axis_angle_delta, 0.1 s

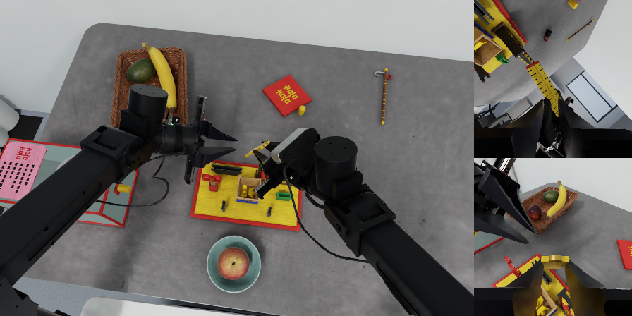R 402 -19 196, 54 71 -46, 76 -64 -9, 24. L 403 45 207, 23 -88 -42, 76 -11 64, 15. Camera 144 5 765, 38 4 -92, 11 -99 0

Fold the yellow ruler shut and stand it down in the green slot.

right position: -0.3 -0.8 -0.6; rotation: -0.19 0.57 -0.80 11.3; gripper: 0.0
left position: 0.0 0.0 0.0; gripper: 1.6
